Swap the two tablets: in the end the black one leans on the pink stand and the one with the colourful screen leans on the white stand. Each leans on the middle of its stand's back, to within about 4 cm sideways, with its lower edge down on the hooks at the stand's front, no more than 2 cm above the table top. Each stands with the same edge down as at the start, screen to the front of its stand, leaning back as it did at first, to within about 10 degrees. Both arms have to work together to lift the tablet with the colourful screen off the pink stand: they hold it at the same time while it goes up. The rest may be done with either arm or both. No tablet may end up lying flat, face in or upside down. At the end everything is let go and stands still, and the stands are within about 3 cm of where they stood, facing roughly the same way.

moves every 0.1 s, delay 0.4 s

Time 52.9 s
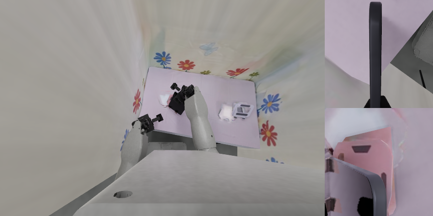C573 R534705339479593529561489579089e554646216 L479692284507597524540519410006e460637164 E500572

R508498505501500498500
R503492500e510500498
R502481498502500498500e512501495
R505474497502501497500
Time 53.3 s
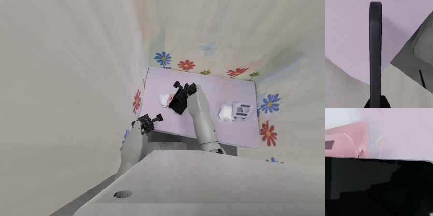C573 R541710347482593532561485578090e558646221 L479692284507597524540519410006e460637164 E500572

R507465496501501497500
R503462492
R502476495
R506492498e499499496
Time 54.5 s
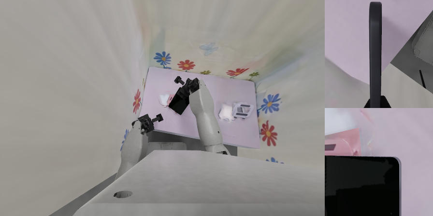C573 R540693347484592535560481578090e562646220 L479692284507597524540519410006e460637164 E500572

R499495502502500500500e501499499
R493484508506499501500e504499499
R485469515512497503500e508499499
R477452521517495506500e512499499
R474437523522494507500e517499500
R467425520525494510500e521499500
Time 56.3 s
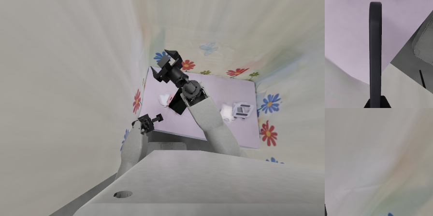C573 R495602339439509578570459559090e585645217 L479692284507597524540519410006e460637164 E500572

R500490494500499503500e504498501
R501496500
R501498501
R501497501
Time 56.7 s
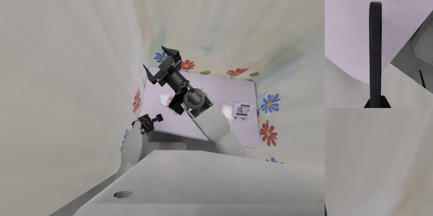C573 R492585327435492576574470560090e591644217 L479692284507597524540519410006e460637164 E500572

R501497500
R501497501
R500498501
hold
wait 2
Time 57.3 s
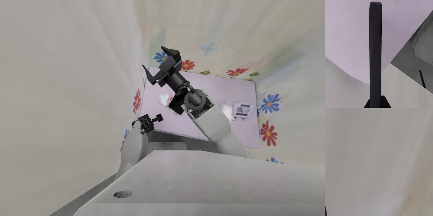C573 R491584326435492575574471561090e591644217 L479692284507597524540519410006e460637164 E500572

hold
B500497494
B500493488
B499489484
B499485481
B499484481
B499483481
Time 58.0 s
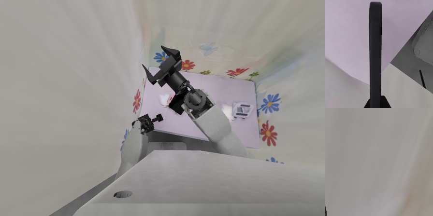C573 R491584326435491575574471561090e592644217 L479692284507597524540519410006e460637164 E500572

B500483481
B500483481
B500483481
B499483482
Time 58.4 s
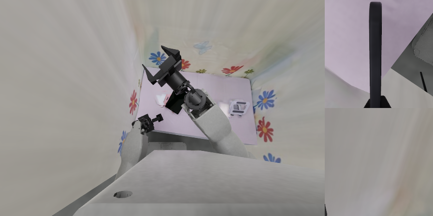C573 R491584326435491575574471561090e591644217 L479692284507597524540519410006e460637164 E500572

B499483482
B499483481
B499483481
B499483481
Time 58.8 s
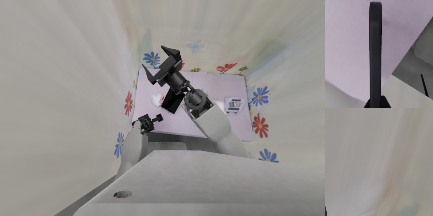C573 R491584326435491575574471561090e591644217 L479692284507597524540519410006e460637164 E500572

B500483481
B500483481
B500483481
B499483482
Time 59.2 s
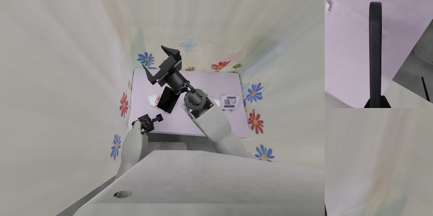C573 R491584326435491575574471561090e591644217 L479692284507597524540519410006e460637164 E500572

B499483482
B499483482
B499483481
B499483481
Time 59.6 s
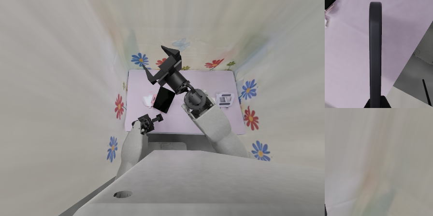C573 R491584326435491575574471561090e591644217 L479692284507597524540519410006e460637164 E500572

B499483481
B498483481
B498483481
B498483481
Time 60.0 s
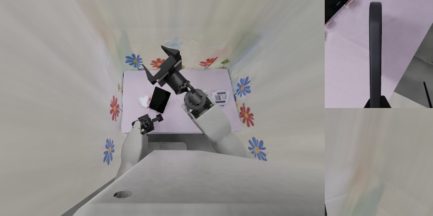C573 R491584326435491575574471561090e591644217 L479692284507597524540519410006e460637164 E500572

B498483481
B498483481
B498483482
B497483482
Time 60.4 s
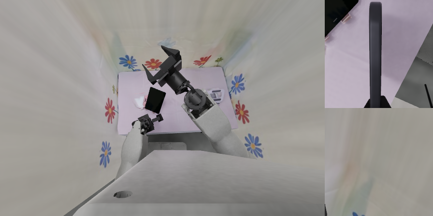C573 R491584326435491575574471561090e591644217 L479692284507597524540519410006e460637164 E500572

B497483481
B497483481
B498483481
B498483481
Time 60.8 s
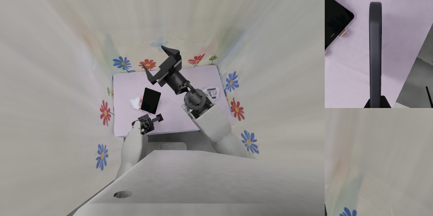C573 R491584326435491575574471561090e591644217 L479692284507597524540519410006e460637164 E500572

B498483481
B498483481
B498482481
B498482482
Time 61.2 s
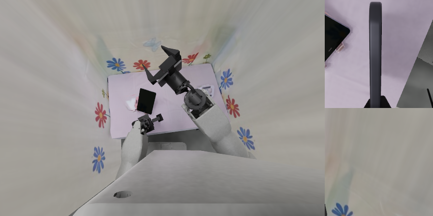C573 R491584326435491575574471561090e591644217 L479692284507597524540519410006e460637164 E500572

B498482482
B498483482
B498483481
B498483481
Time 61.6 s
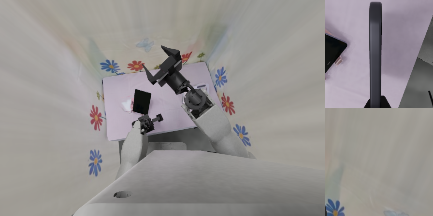C573 R491584326435491575574471561090e591644217 L479692284507597524540519410006e460637164 E500572

B498483481
B498483481
B498483481
B498483481
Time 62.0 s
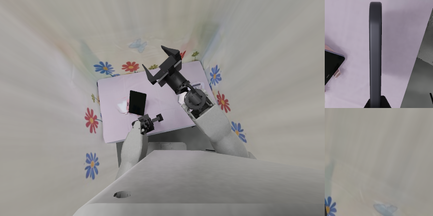C573 R491584326435491575574471561090e591644217 L479692284507597524540519410006e460637164 E500572

B498483481
B498483481
B498483481
B498483481
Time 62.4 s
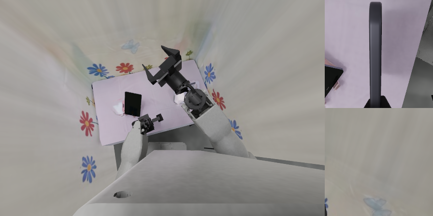C573 R491584326435491575574471561090e591644217 L479692284507597524540519410006e460637164 E500572

B498483481
B498483482
B498483482
B498482481
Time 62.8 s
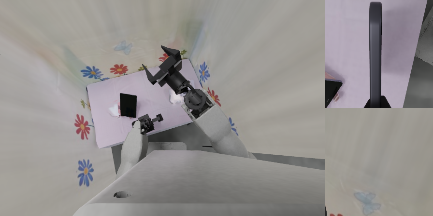C573 R491584326435491575574471561090e591644217 L479692284507597524540519410006e460637164 E500572

B498482481
B498482481
B498483481
B498483481
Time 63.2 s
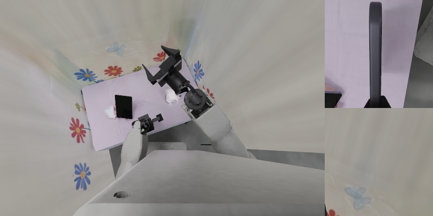C573 R491584326435491575574471561090e591644217 L479692284507597524540519410006e460637164 E500572

B498483481
B498483482
B498483481
B499483482
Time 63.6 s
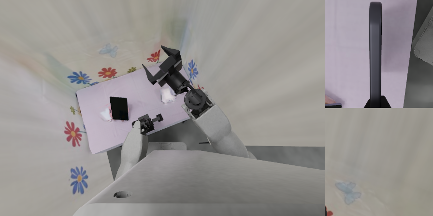C573 R491584326435491575574471561090e591644217 L479692284507597524540519410006e460637164 E500572

B499483481
B499483481
B498483481
B498483481
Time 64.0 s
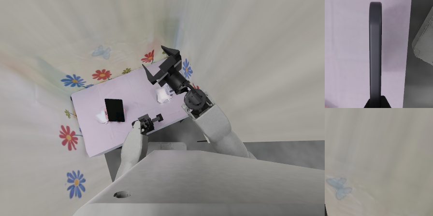C573 R491584326435491575574471561090e591644217 L479692284507597524540519410006e460637164 E500572

B498482481
B499487487
B499491493
B500495497
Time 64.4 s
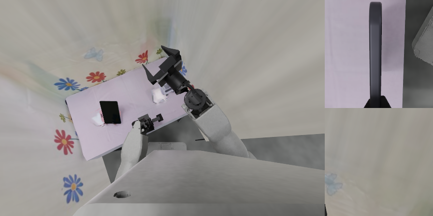C573 R491584326435491575574471561090e591644217 L479692284507597524540519410006e460637164 E500572

hold
hold
hold
L499498515
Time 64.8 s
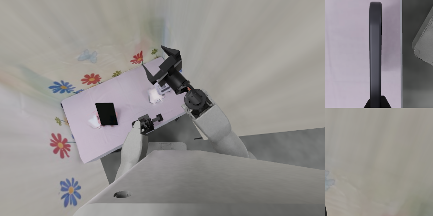C573 R491584326435491575574471561090e591644217 L479692284507597524540519410006e460637164 E500572

L497496530499499500495
L496495533
L495493537501498500495
L498496536499498499495
L500498527
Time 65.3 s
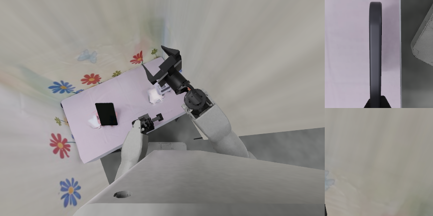C573 R491584326435491575574471561090e591644217 L479692286508597522540517410006e460638166 E500572

L500496532500499499495
L501495535499498499495
L501497528
L502496531499499500495
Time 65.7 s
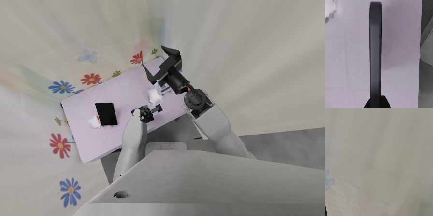C573 R491584326435491575574471561090e591644217 L478691299508597521542516411006e460643180 E500572

L504495534498499499495
L503498526
L505495529500498499495
L507495533499498499495
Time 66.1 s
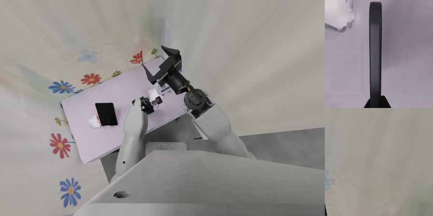C573 R491584326435491575574471561090e591644217 L478689310508597521543515411006e462646192 E500572

L506499523
L507496526499499499495
L509495530498498498495
L513498534497498498495
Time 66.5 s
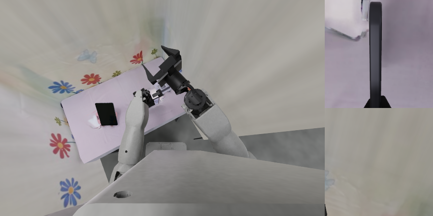C573 R491584326435491575574471561090e591644217 L480689321509598518545512411006e463647203 E500572

L515495536498499498495
L517494534498499498495e506494538
L518496531497499498495
L519497529497499498495
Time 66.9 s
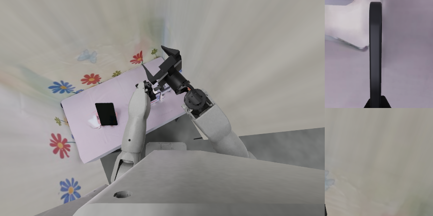C573 R491584326435491575574471561090e591644217 L483689331510598515547509412006e466647215 E500572

L521497528497499498495
L525497527497499498495
L527496527497499498495
L528496525497500498495
